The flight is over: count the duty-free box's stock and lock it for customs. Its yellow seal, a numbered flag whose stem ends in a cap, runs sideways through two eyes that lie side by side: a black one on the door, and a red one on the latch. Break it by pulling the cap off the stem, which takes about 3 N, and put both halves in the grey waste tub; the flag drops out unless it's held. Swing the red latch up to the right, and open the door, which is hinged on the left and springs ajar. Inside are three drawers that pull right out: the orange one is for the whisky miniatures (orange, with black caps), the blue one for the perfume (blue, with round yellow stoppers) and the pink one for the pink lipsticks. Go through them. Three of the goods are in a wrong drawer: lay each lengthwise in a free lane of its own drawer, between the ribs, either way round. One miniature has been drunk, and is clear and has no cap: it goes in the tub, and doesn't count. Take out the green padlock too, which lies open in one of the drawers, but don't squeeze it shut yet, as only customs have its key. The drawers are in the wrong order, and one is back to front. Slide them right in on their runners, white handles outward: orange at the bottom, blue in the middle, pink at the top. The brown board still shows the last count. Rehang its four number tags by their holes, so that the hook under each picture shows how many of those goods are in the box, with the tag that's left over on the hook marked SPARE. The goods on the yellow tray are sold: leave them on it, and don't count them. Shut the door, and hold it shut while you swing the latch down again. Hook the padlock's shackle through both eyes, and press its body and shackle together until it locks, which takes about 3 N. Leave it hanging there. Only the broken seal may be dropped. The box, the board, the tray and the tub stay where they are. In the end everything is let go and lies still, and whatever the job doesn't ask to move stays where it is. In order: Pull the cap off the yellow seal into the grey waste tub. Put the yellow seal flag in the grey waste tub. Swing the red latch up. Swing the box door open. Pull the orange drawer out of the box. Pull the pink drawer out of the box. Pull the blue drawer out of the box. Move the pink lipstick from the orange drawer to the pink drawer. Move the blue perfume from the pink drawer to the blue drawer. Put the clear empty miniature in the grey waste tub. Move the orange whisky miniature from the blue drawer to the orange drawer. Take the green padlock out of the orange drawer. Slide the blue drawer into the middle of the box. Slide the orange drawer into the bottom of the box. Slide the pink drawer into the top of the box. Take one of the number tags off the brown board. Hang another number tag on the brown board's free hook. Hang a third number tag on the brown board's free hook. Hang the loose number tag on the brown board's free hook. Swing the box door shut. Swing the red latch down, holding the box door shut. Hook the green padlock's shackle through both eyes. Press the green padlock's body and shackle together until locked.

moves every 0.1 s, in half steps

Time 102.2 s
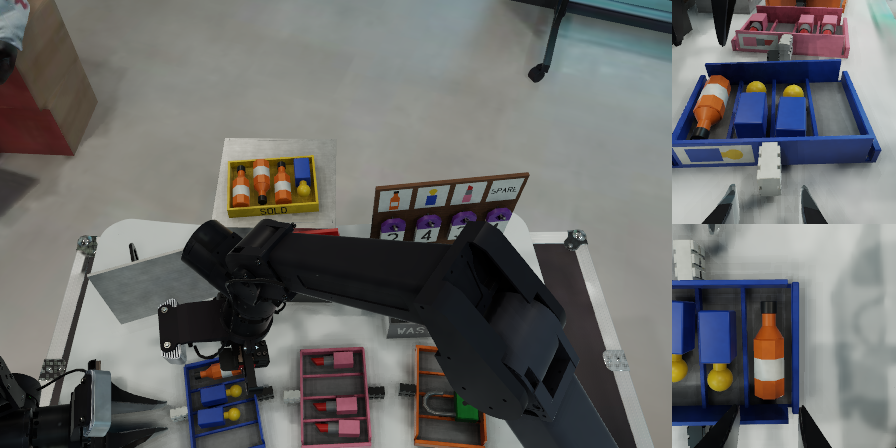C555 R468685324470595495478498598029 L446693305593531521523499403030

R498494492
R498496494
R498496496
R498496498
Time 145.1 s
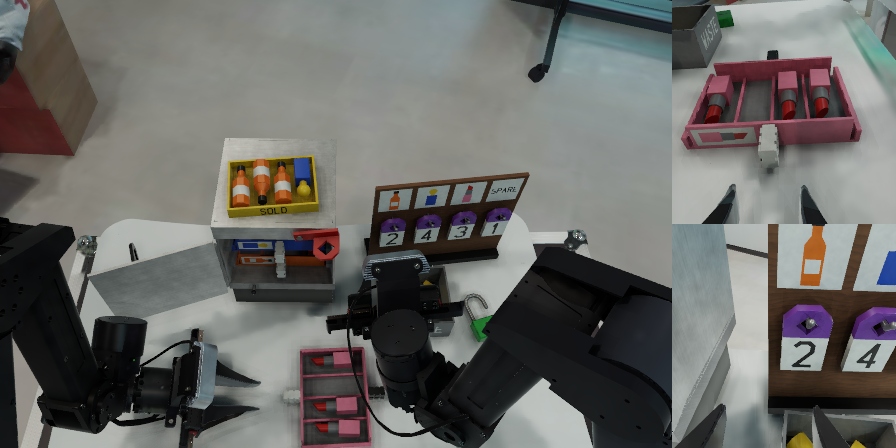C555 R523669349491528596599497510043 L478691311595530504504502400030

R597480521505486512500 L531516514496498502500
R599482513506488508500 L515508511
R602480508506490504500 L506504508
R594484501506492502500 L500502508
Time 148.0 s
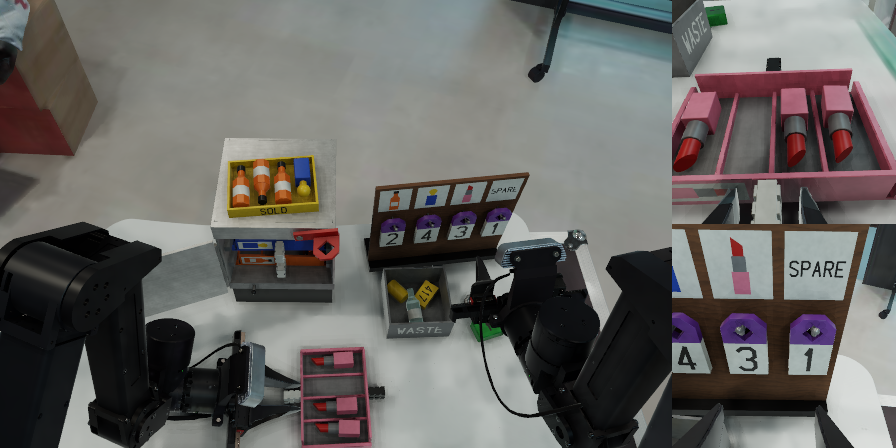C555 R558667351488526596599500512045 L490695312595531504504501400023

L500502500500498500470
L500502500500500500485
L500502500500500500489
L500502498500500500489
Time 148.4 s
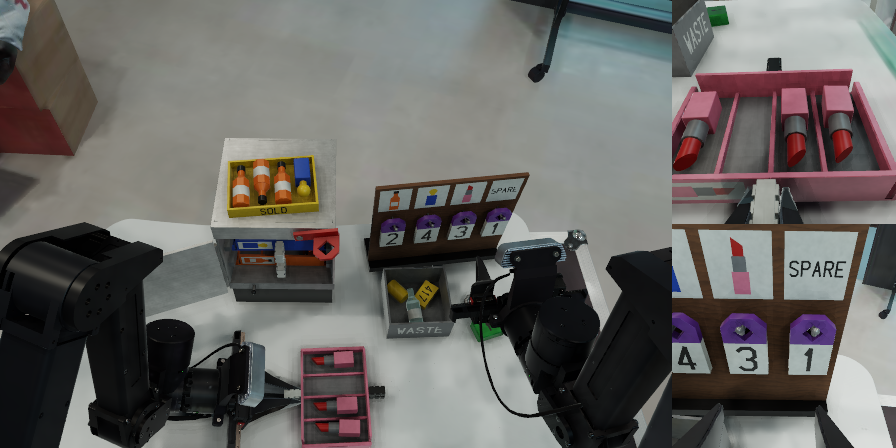C555 R558667351488526596599500512045 L491695312595530505505501400012

L498502498500500500489
hold
hold
L500490502
L498478504500496502490
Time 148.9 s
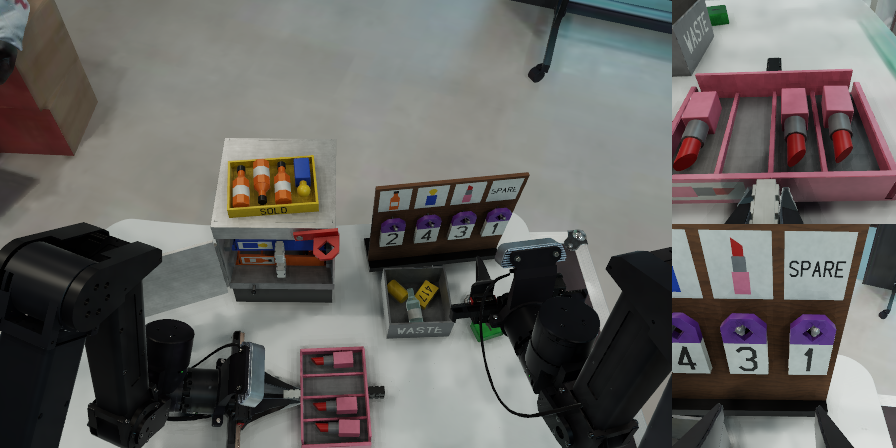C555 R558667351488526596599500512045 L490695312595531505506500400012

L501458512502486502490
L507440518506480498490
L513430521506468496490
L513428521504458494490
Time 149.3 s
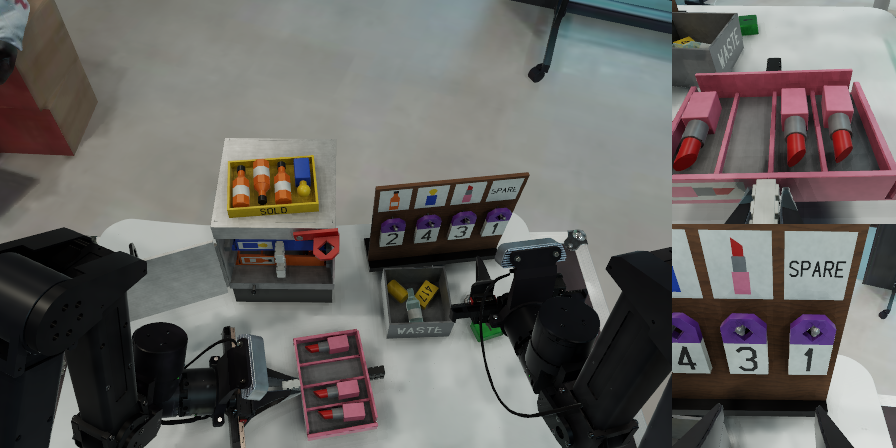C555 R558667351488526596599500512045 L491686313592534520521500402012

L513432521504452494490
L511436519504450494490
L507442516502452494490
L501446514502452496490
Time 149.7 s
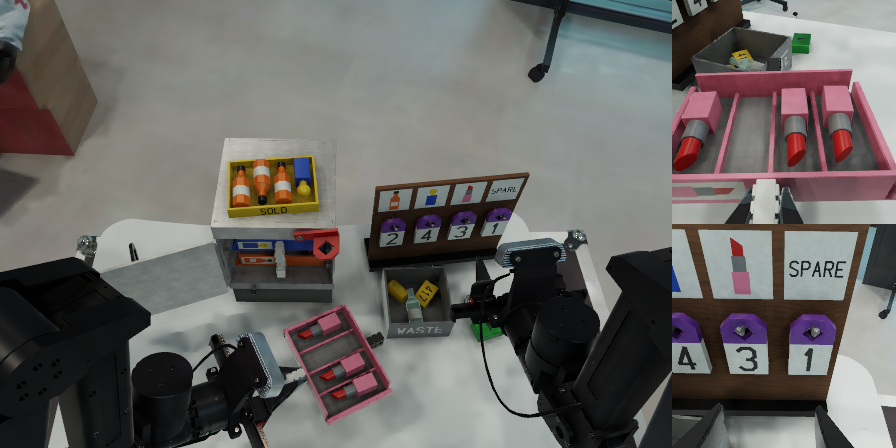C555 R558667351488526596599500512045 L492678314582535546549501413012

L493448514502452496490
L487452509502452498490
L481456509502450498490
L480456507504450496490
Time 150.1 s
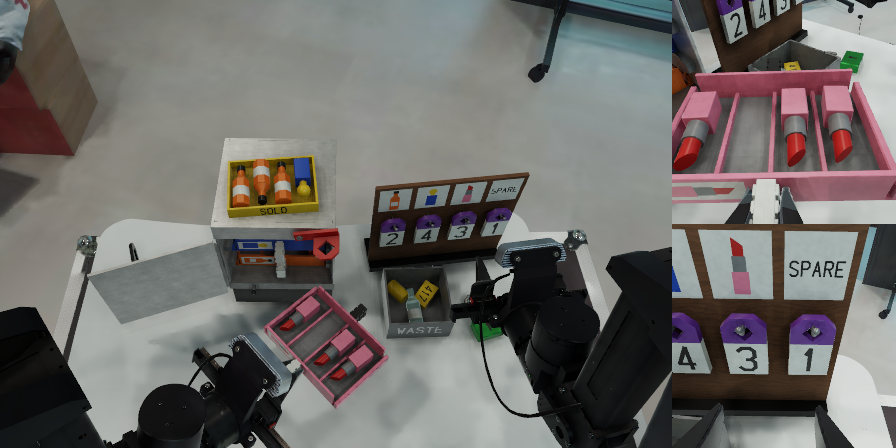C555 R558667351488526596599500512045 L490670314565536567571503430012

L474458507504452496490
L472456506504452496490
L472458504504452496490
L474462505504452496490
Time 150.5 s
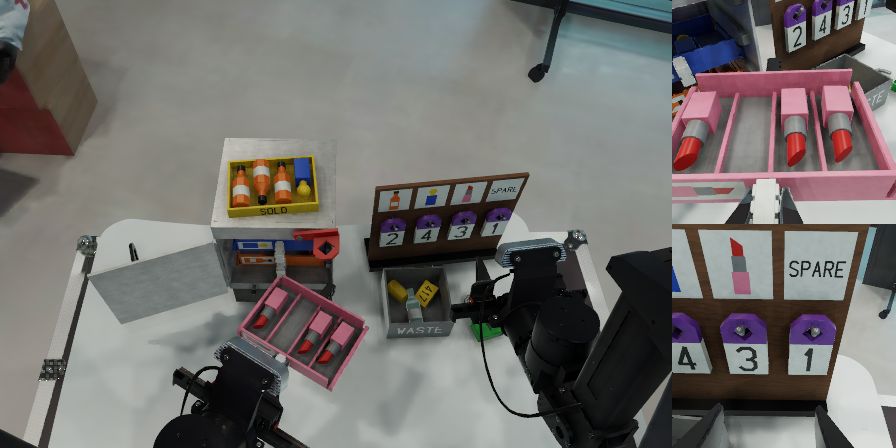C555 R558667351488526596599500512045 L486664313543534583588504452012

L476466507504452496490
L478468507504452494490
L480474507504452494490
L482478507504452496490
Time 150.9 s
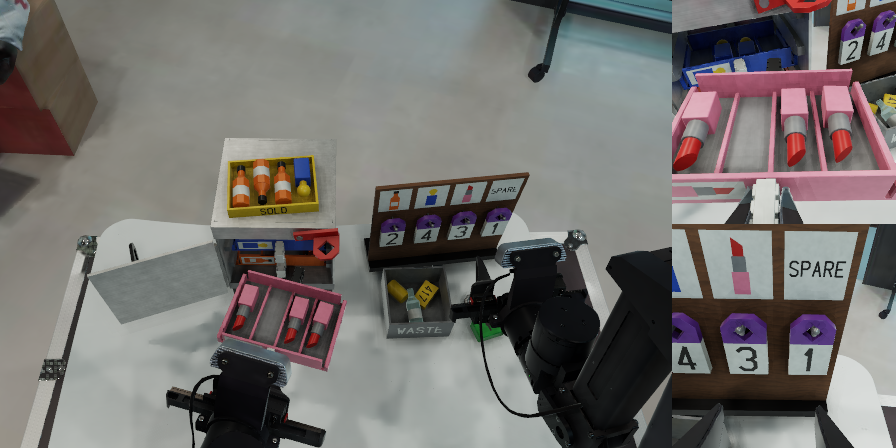C555 R558667351488526596599500512045 L483660313523533592597505475012

L485482509504458494490
L488486507504462494490
L496486506504474492490
L500484506504482492490
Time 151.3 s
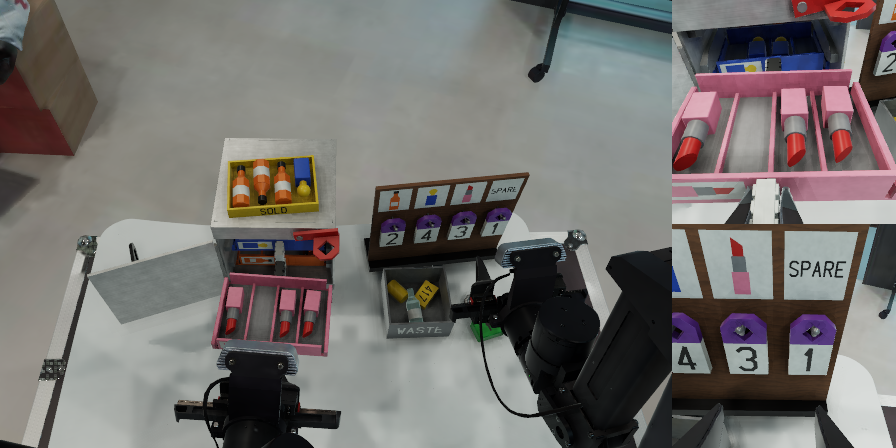C555 R558667351488526596599500512045 L483659314504533594600502495012

L500486506504488494490
L498486504506492496490
L496486504506494498490
L496484504506494496490
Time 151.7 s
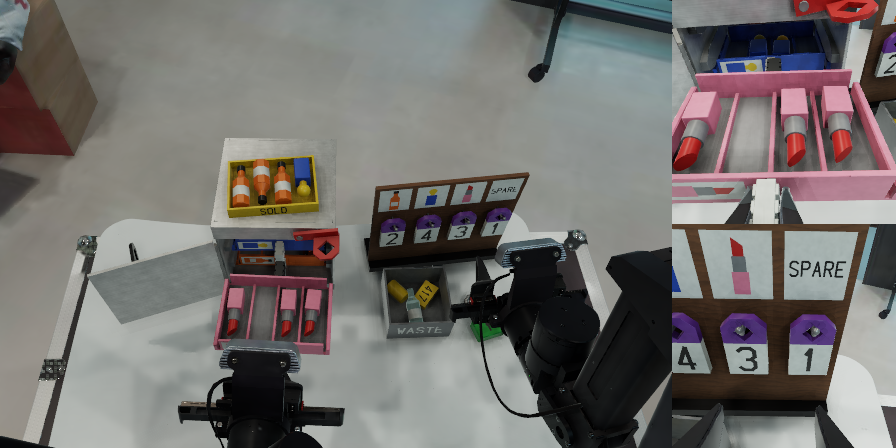C555 R558667351488526596599500512045 L484659314503534594600501496012

L494484504506494496490
L496484504506494496490
L498486504506494498490
L500490502
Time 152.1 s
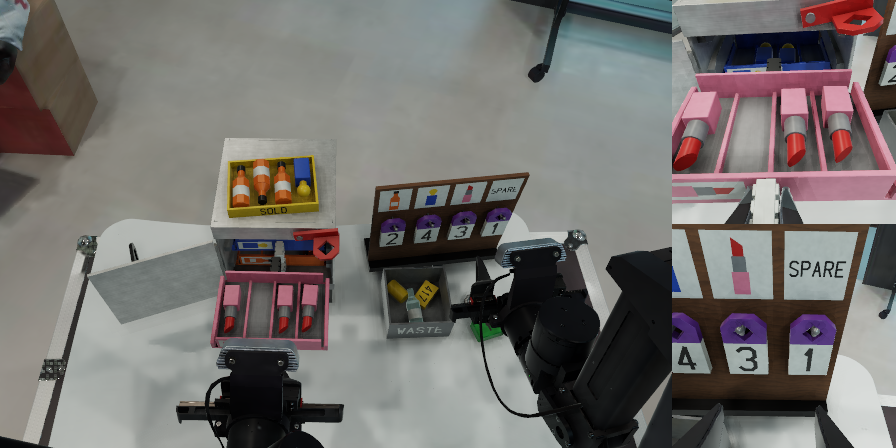C555 R558667351488526596599500512045 L483658315501531595600501499012

L500496502
hold
hold
hold
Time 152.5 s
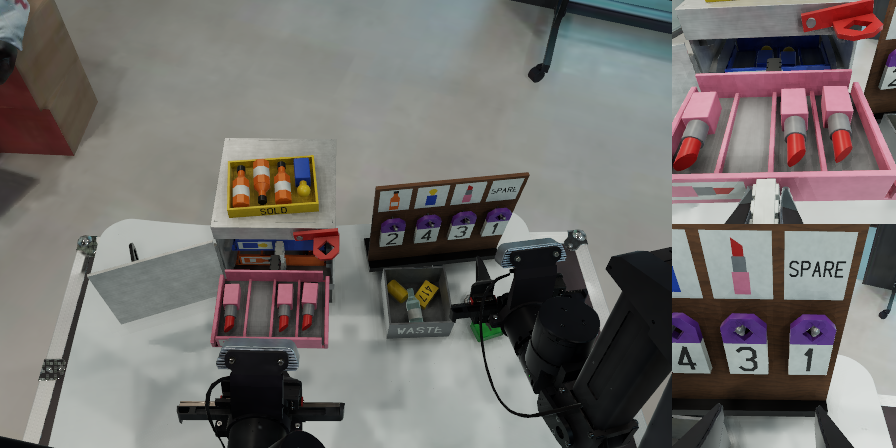C555 R558667351488526596599500512045 L483657315501531595600500499012

hold
L503496510500502498490
L507494520500502496490
L507494526
L508498528
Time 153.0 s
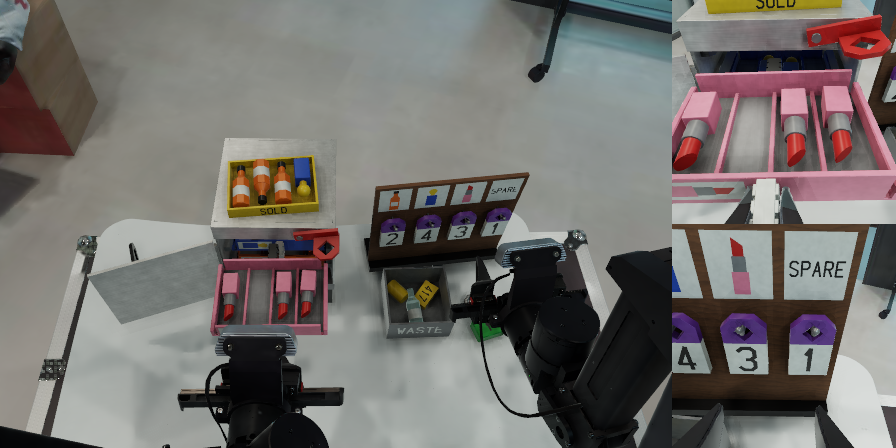C555 R558667351488526596599500512045 L483656319500530595600499501012

L508500528
L508502528
L510500529
L511500527
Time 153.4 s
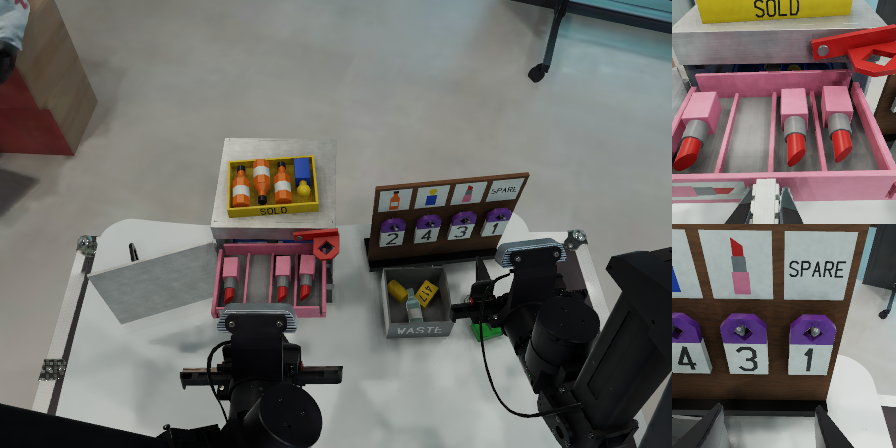C555 R558667351488526596599500512045 L482656324499530595600499501012

L510500529
L510500529
L508500528500504498490
L504502528500502500490
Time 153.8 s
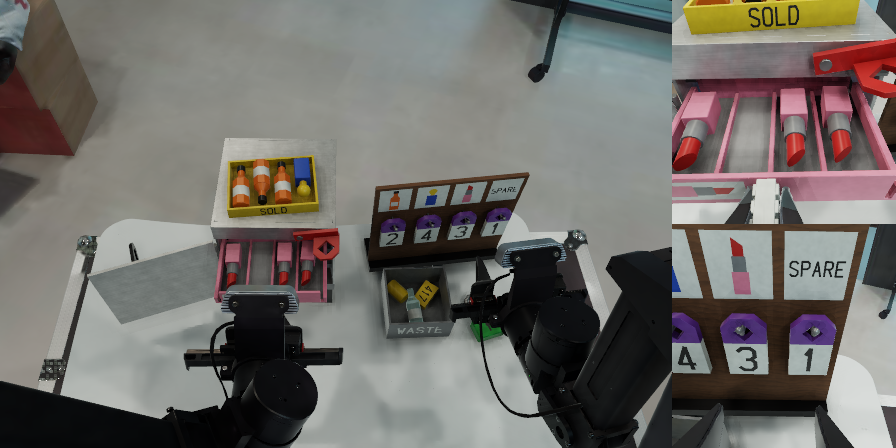C555 R558667351488526596599500512045 L483656330499530595600500501012

L505502516
L504500506
L504498502
L504498502
L504498502
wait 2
L507498518500504498490
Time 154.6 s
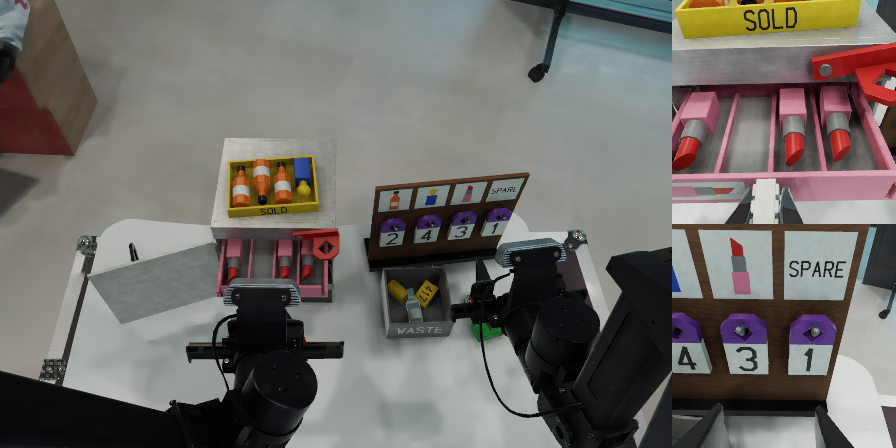C555 R558667351488526596599500512045 L483657332500530595600500500012

L510498535500506496490
L511498549500506496490
L511498557
L509498561
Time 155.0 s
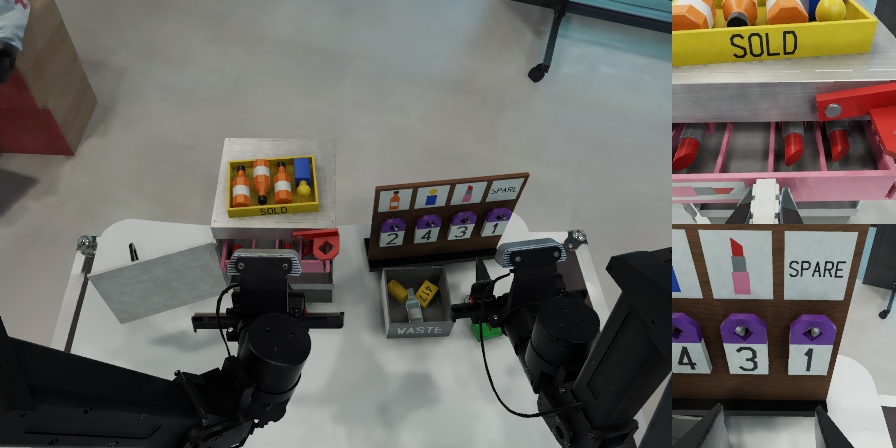C555 R558667351488526596599500512045 L483657342500530595600499500012

L507498558
L507498554500504500490
L505498550
L504498538502502500490
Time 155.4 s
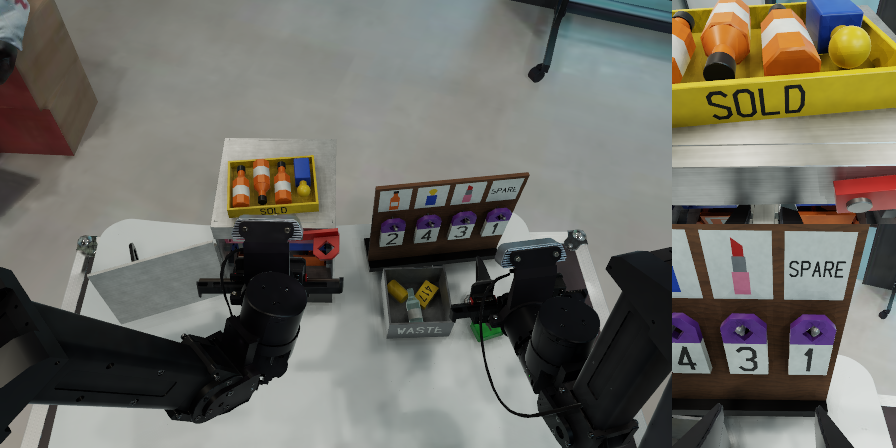C555 R558667351488526596599500512045 L483657352500531595600499500012

L502500530502500500490
L501498516
L502496506
L502496502500500498515
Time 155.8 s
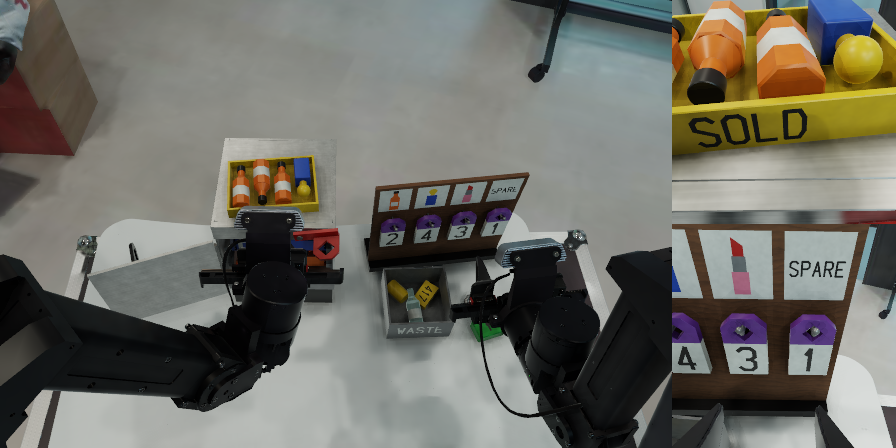C555 R558667351488526596599500512045 L483657355500530595600500500013

L502496502500500498515
L502498500500502498512
L504498500
L504498500
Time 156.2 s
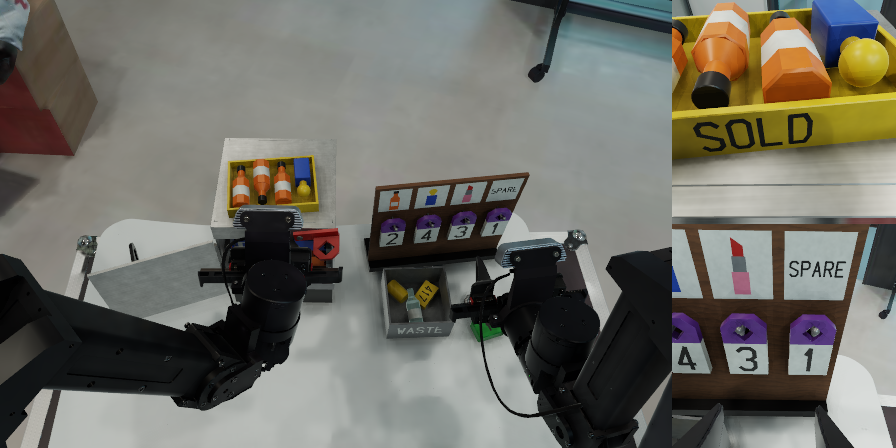C555 R558667351488526596599500512045 L483657355500530595600500500025

L504498500
L504498498
hold
hold
